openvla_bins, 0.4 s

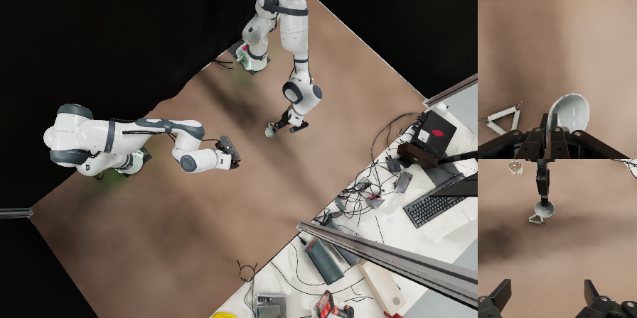R -20 -31 1172, 50 -13 86, 50 85 -15, 88. L 212 -171 1350, -43 40 81, -76 33 -56, 7. Camera 1445, 0 -18 -98

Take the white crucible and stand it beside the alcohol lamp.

127 128 128 128 128 128 255 161 99 143 128 128 128 0
